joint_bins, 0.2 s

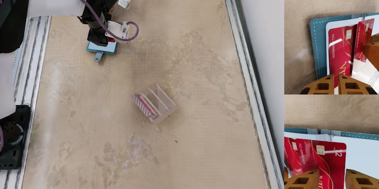R joints 51 120 83 -37 -8 64, 264 64 24, 6 30 -95, -20 -93 -31, 28. L joints -9 105 52 -38 43 1, 258 150 24, -12 -67 -73, -13 -72 68, 0. Camera 382 -537 753, 2 44 -90, 100 -3 1

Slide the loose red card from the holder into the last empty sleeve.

129 132 134 126 128 129 76 128 128 128 128 128 128 0
